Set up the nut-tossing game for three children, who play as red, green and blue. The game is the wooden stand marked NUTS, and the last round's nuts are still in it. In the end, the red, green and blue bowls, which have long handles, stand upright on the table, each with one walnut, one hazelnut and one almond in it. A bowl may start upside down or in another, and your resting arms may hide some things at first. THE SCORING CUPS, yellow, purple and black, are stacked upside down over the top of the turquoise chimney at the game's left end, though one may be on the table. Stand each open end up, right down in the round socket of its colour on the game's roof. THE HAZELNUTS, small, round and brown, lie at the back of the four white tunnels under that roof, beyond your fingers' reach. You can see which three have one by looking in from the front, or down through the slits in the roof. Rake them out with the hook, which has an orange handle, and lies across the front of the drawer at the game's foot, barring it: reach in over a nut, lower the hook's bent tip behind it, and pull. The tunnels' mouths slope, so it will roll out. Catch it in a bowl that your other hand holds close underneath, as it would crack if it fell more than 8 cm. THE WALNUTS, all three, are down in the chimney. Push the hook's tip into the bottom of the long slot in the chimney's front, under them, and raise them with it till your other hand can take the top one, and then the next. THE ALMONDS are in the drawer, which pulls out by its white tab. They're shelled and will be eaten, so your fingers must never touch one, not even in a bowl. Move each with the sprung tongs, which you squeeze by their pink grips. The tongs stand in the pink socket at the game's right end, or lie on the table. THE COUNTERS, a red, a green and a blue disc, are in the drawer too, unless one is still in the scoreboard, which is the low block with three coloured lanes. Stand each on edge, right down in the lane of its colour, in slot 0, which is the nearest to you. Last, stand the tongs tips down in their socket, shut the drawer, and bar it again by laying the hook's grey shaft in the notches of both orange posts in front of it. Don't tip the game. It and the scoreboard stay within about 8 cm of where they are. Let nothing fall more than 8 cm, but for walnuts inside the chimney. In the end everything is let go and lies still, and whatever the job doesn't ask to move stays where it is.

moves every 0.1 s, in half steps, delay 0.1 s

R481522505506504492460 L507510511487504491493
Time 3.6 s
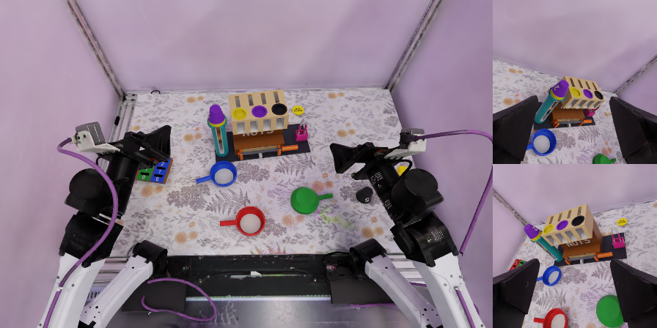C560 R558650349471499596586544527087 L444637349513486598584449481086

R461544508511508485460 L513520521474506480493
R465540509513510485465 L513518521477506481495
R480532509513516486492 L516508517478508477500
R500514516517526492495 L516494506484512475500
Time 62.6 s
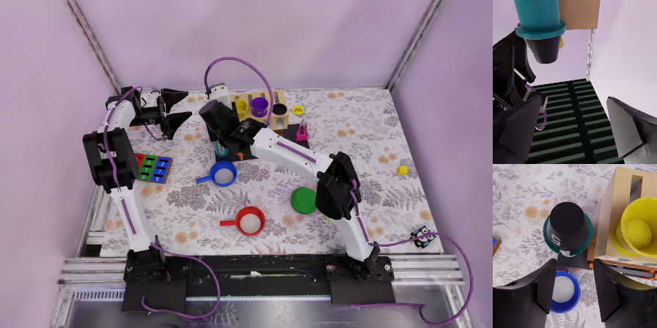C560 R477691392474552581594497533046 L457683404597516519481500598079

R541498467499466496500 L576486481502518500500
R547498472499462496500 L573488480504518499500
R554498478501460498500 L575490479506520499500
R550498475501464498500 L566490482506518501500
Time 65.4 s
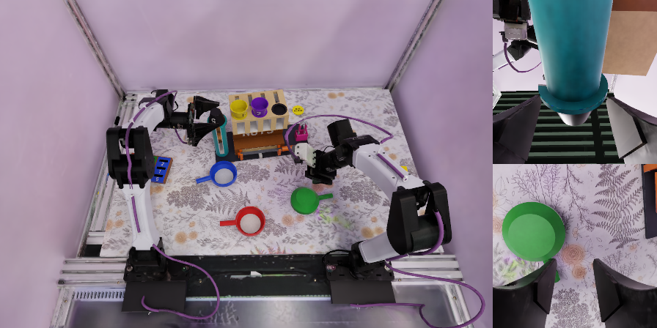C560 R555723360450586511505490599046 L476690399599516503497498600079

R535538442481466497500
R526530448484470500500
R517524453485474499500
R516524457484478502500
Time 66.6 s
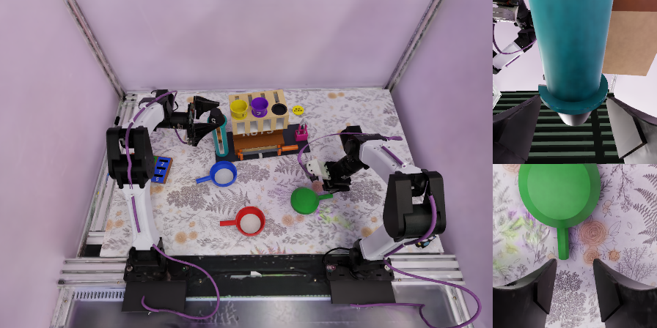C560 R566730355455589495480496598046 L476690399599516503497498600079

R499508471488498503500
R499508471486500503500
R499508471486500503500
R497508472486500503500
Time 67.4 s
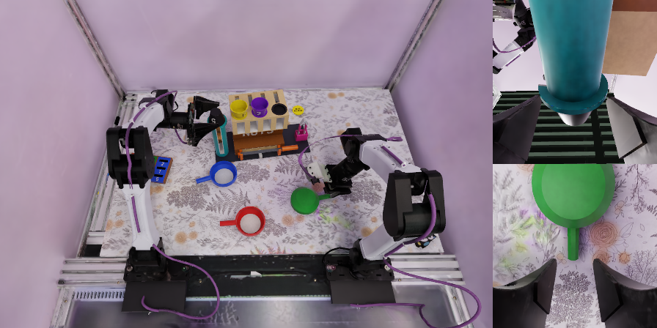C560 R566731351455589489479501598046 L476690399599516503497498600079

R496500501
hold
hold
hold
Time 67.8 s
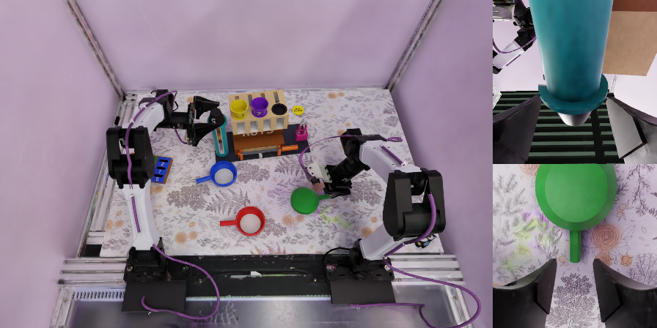C560 R566731351454588489479501598046 L476690399599516503497498600079

hold
hold
R499528515506502499500 L500500500500500500460
R498556527512506499500 L500500500500500500460
R498552527512506499500 L500500500500500498470
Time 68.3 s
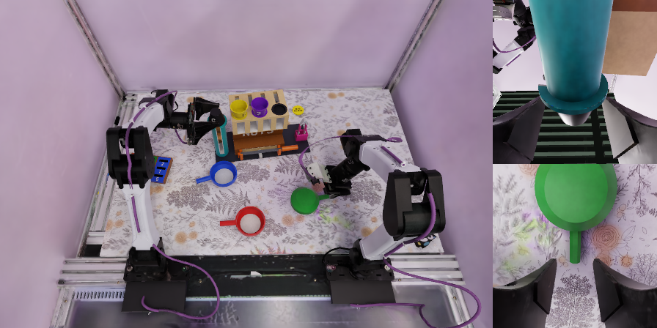C560 R566734351454588489479501598046 L476690399599516503497498600047

R500548516508504500500 L500500500500500500492
R500536508504504499500 L500498500500500500492
R501526504 L500498500500500500492
R500516502
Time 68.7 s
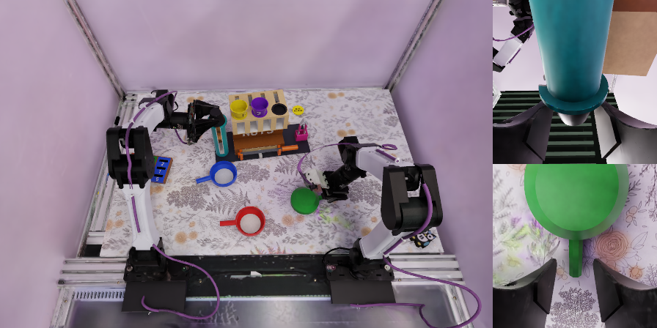C560 R566741350454588489479502598046 L476690399599516503497498600047

R498504511502504500460
R499498513504504499460
R498498511504504499468
R500498510502504500485
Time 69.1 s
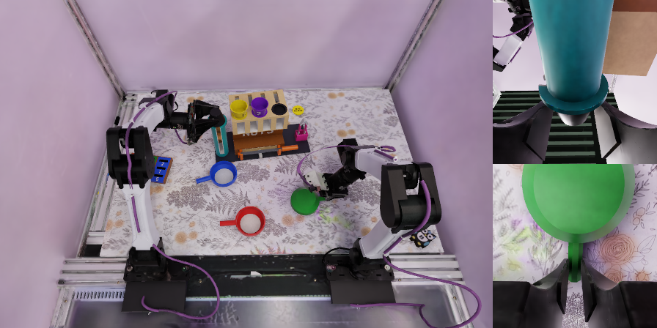C560 R566742350454588489479501598016 L476690399599516503497498600047

R500498508502504500485
R500498508502502500485
R499498506 L501470496
R499498506 L500442492499500502490
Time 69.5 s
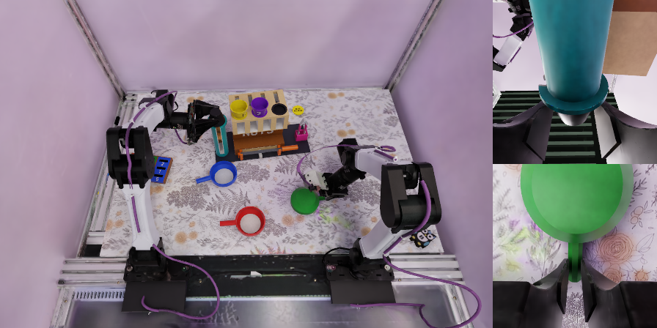C560 R566742350454588490481501598016 L476690399599516503497498600047

R501498504 L499420480509502510490
R501498506 L499400469523506517490
R501474498498500499490 L497404455541508523490
R502448489496500499490 L496416443552510526490
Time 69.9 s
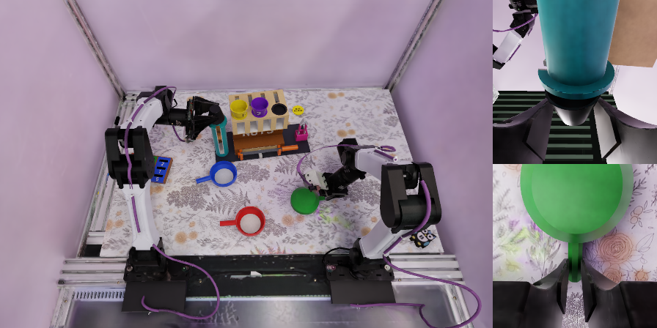C560 R566742350454588490481501598016 L476683398598520502499496600047

R501424496498500499490 L496434433557512529490
R501406504504500499490 L496440433560512533490
R500426502 L495446437562512534490
R502454493 L496448441564512534490
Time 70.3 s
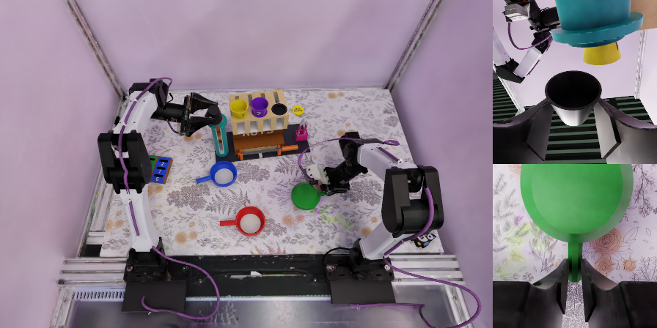C560 R566732353454588492481499598016 L475677390595532502506476597047

R502480485 L499456445564514534490
R502488485 L502464448561514532490
R502488489 L505472452558514533490
R502488493 L505476453558514533490
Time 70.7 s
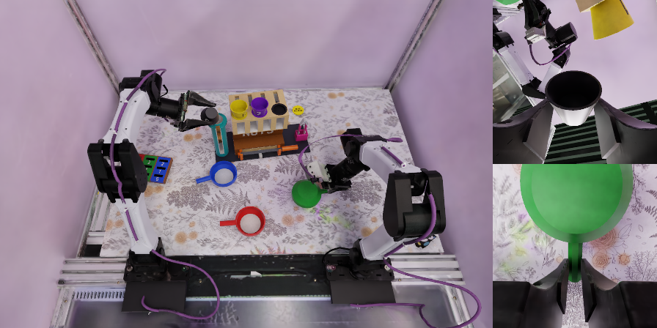C560 R566731352454588491481500598016 L474672385590542507514456589047

R503488495 L506476455560514535490
R502488500 L506474457562514534490
R501490504 L506474466564514534490
R501494504 L506476474566512533490
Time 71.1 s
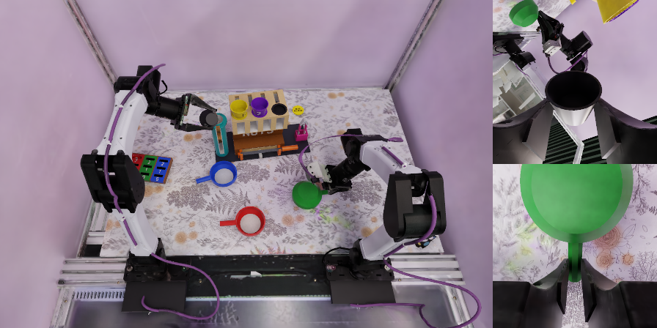C560 R566730351454588490481501598016 L474669378584553513527439575047

L508478482568512533490
L507480486568512533490
L506478490568512533490
L506476492570510532490
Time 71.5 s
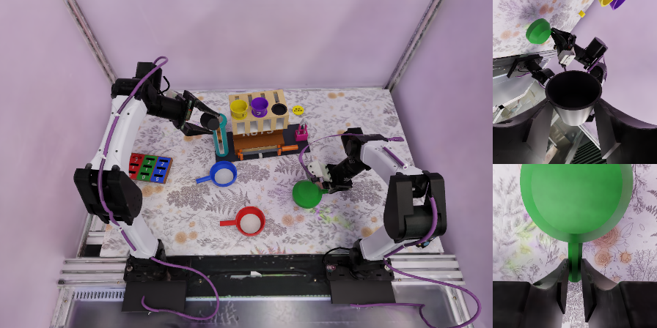C560 R566729351454588490481501598016 L476667375577560521540428557047

L508476498570508532490
L509476502572508532490
L509472510572506532490
L508472515573506529490
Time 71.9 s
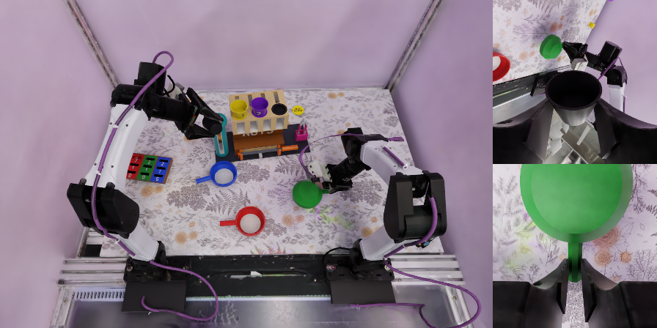C560 R566729351454588490481501598016 L477666372570564532553423537047

L509472518573504529490
L510468522575504529490
L513464528575502529490
L514462534577500528490
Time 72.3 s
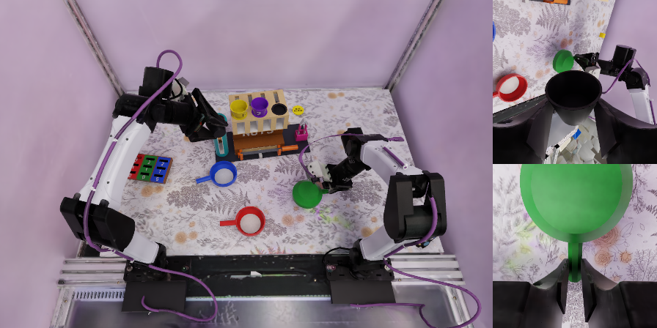C560 R566729351454588490481501598016 L480666371564564543564425516047

L513462536577498528490
L513460538579496528490
L514454542578494526490
L515448546580492526490
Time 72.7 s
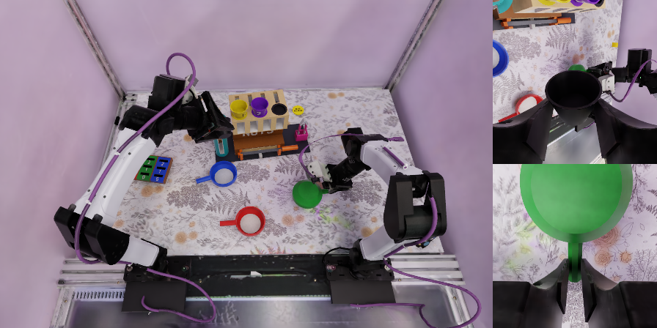C560 R566729351454588490481501598016 L483667371557560556574433496047

L517446551580490524490
L517444553579486522490
L520442555581484521490
L520438555581482519490
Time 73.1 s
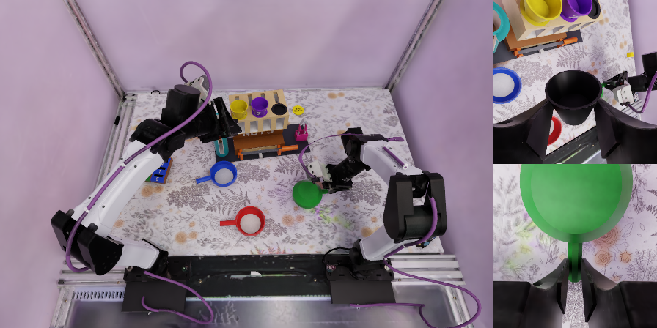C560 R566729351454588490481501598016 L488669373551552569582447479047

L523434558580480517490
L523430560580476515490
L525430560581472513490
L525432562579470512490
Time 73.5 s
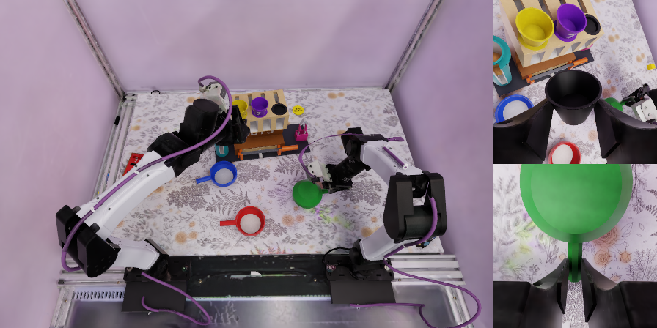C560 R566729351454588491481501598016 L494670377543539582589466469047

L532440564577466510490
L535444568572462509490
L539450565570458508490
L538450561567456506490
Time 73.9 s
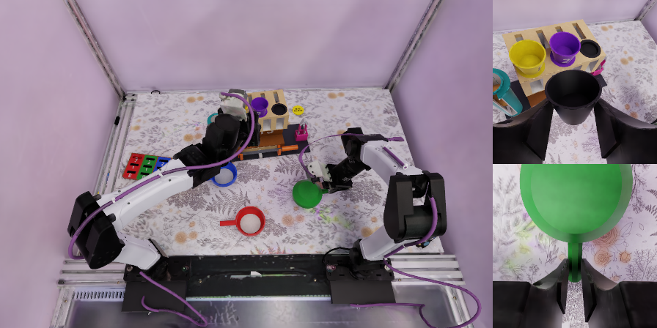C560 R566729351454588491481501598016 L502672383533521592594486470047

L542452555562452501490
L544456553557450498490
L526448539548456492490
L528438538544454487490
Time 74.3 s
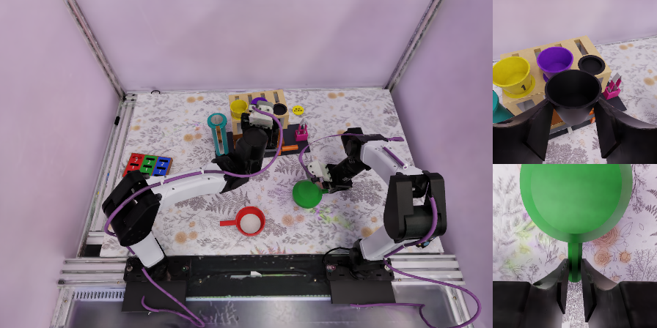C560 R566729351454588491481501598016 L513681390519506598598505481047

L532422538543452481490
L531418536540454478490
L531448536530456480490
L525466535523456484490
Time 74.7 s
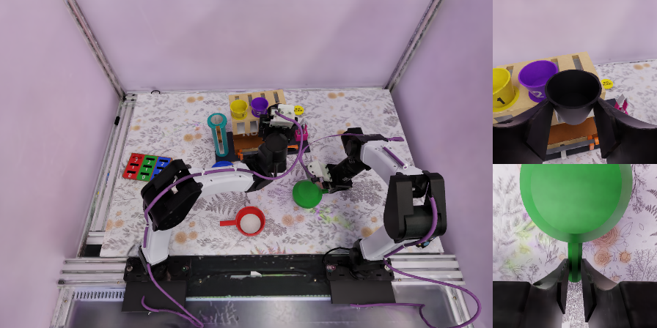C560 R566729351454588491481501598016 L520681396502492600600508498047

L525464533520462483490
L511464536516474482490
L495464532512484483490
L492456533512492483490
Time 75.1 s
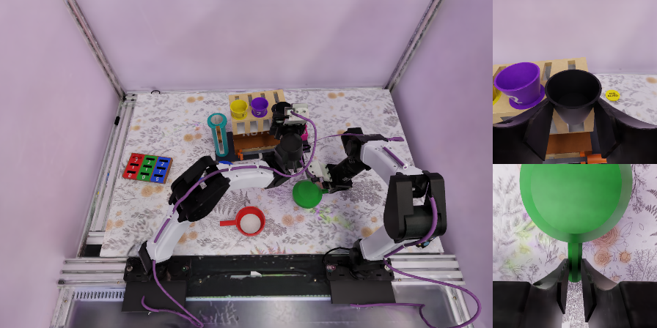C560 R566729351454588491481501598016 L526684402491488599599508510047

L490454535512494481490
L488464536510496483490
L491470529509496485490
L497472523509498487490
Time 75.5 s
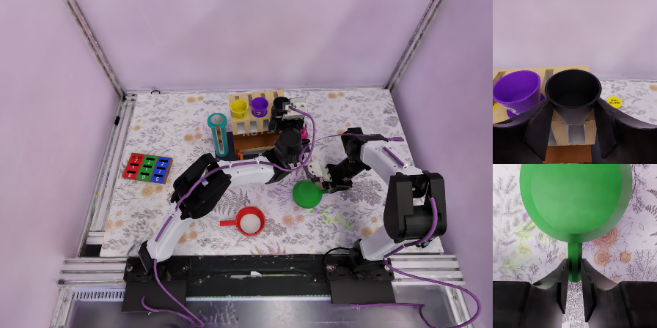C560 R566729351454588491481501598016 L523683407488487598599506513047

L501472520509498487490
L499472521509498487490
L497470521509498487490
L496468517509498485490
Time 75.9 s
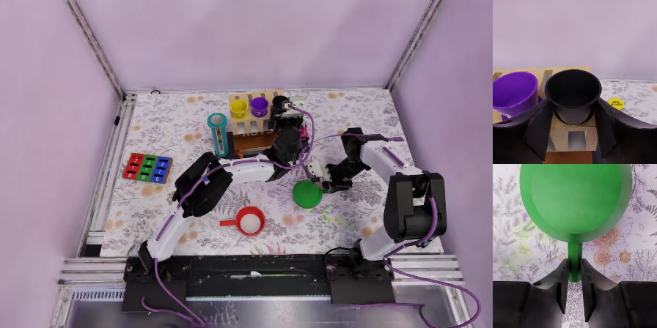C560 R566729351454588491481501598016 L523684409488487598599506513047

L497468513509498485490
L499466506509498487490
L501466506507498488490
L501466504507500488490
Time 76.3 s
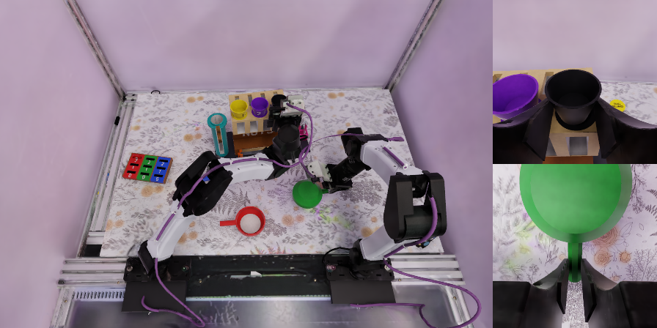C560 R566729351454588491481501598016 L523685410488487598599505513047

L501466504507500488490
L501468504507498488490
L499474502506498490490
L499480502506498492490
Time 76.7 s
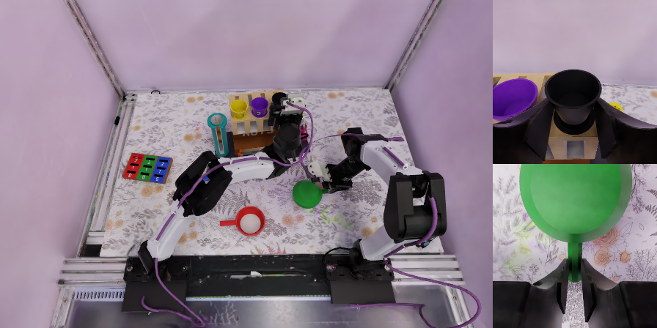C560 R566729351454588491481501598016 L523681411487485598599502513047

L496494501
L496500499
L498504499
L498506499
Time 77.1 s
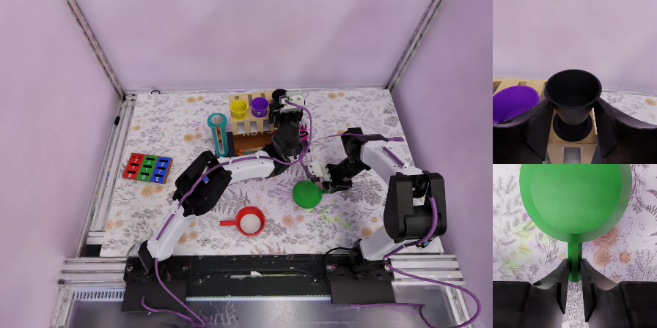C560 R566729351454588491481501598016 L523680411486483598599498513047

L498508499
L498508499
L498508499
L498506499
L498506499
L498506499
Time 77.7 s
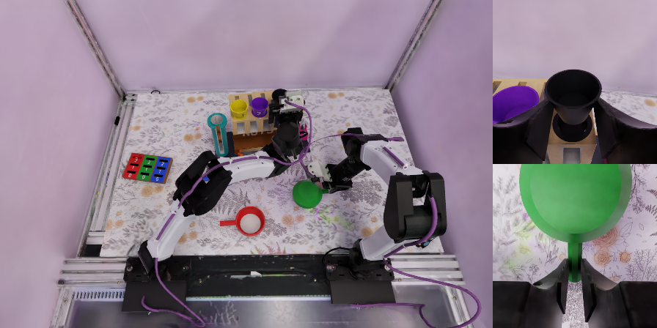C560 R566729351454588491481501598016 L523680411486483598599498514047

L500514498
L500520498
L500526498500500500490
L500524498
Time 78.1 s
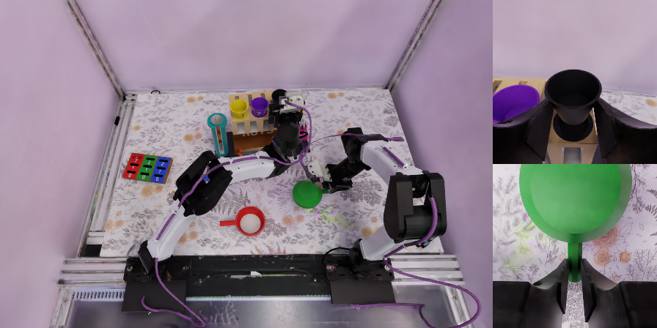C560 R566729351454588491481501598016 L523681411486483597599498514047

L500524498
L500522498
L500524498499500502490
L500522498
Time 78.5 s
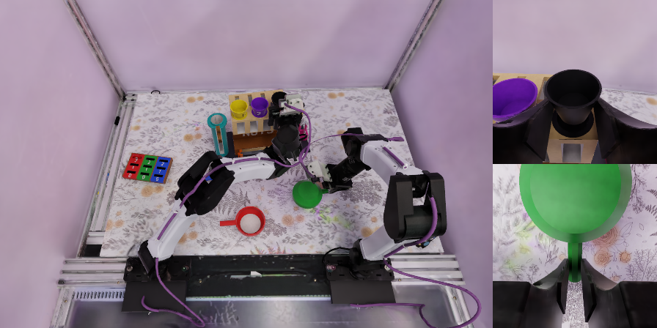C560 R566729351454588491481501598016 L523683411486483597599498514047

L500518498
L499514496
L499510496
L499508496
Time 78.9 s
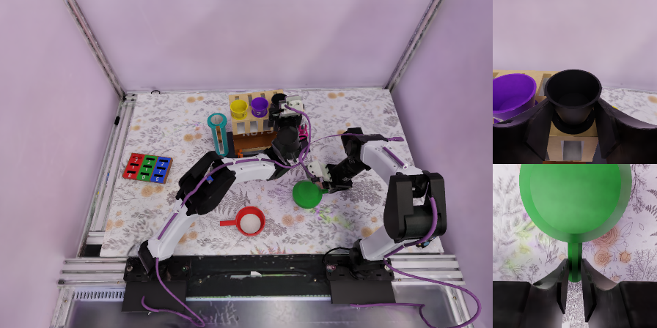C560 R566729351454588491481501598016 L523685411486482597599498514047

L500508498
L500508498
L501508498
L501508498
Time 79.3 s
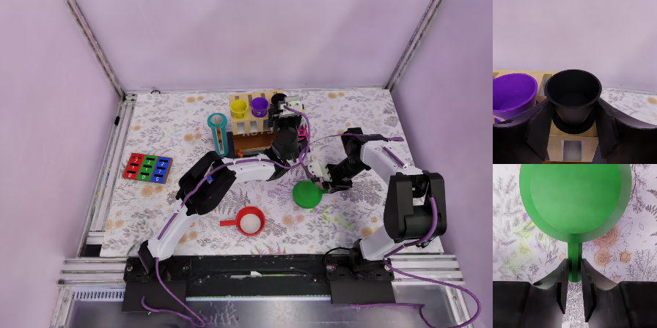C560 R566729351454588491481501598016 L523685411486482597599498514047

L501508498
L502508500
L500508500
L500508498
L500508498
L500504500497500503514
L500500500497500503508
L500500500496500501506
L494500501
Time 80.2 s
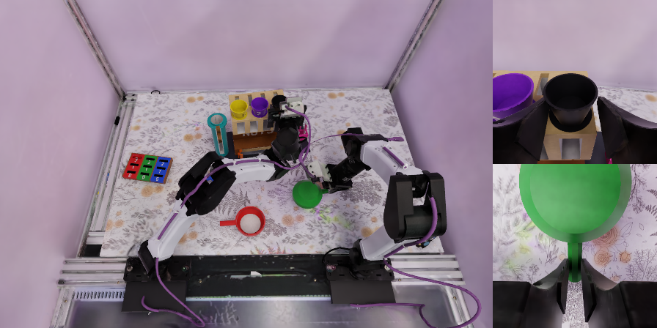C560 R566729351454588491481501598016 L524685410488483598599500512055

L494498501
L496498501
L495492472501496494500
L495488446500494492500
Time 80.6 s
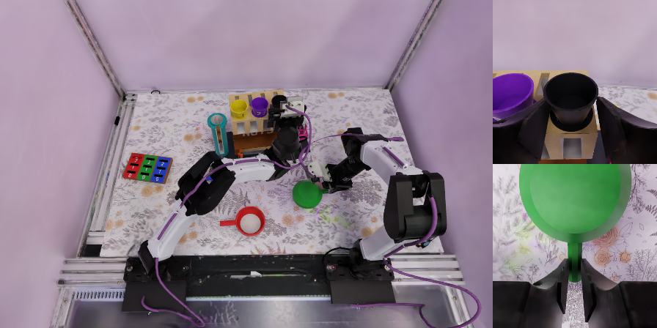C560 R566729351454588491481501598016 L524685410488483598599501512054

L504490423500500490474
L515490412499508488474
L509486418499520480481
L494480432497530472500
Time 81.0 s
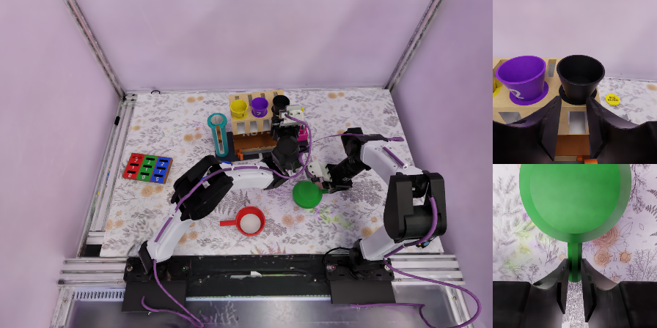C560 R566729351454588491481501598016 L523688399490487599599501511029

L477462442498536459500
L475424450503540446500
L482406451505544435500
L486412450505546435500
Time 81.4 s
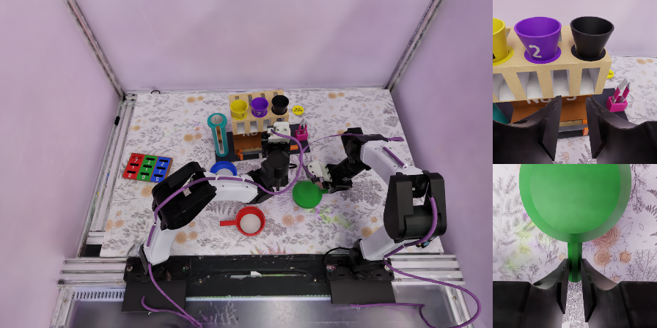C560 R566729351454588491481501598016 L516690388503495600600491497029

L487430448502548440500
L489438445500548442500
L488436441500550442500
L489430439500550442500
